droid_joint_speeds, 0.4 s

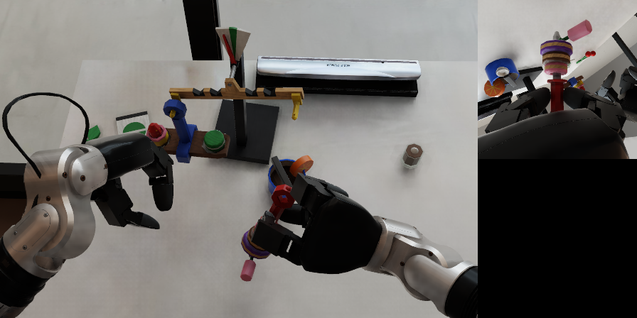R joints -30 -55 58 0 -79 2 -68, 266 -50 112, 61 61 -50, -39 78 48, 14, tips -12 67 124, -12 90 121, -48 37 56. L joints -38 43 -30 -23 32 50 -62, 265 89 121, -48 -48 -73, 87 -34 -35, 22, tips 22 70 121, 25 99 126, 51 42 48. Camera -3 -26 708, 50 2 -87, -2 -100 -4

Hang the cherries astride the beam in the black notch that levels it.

[-0.54, -0.12, 0.00, 0.21, -0.29, -0.29, -0.10, 1.00, 0.000, 0.000, 0.000, 0.000, 0.000, 0.000, 0.000, 0.000, 0.000, -0.03, 0.20, -0.40, -0.16, 0.52, 0.03, 0.12, 0.70, 0.000, 0.000, 0.000, 0.000, 0.000, 0.000, 0.000, 0.000, 0.000]
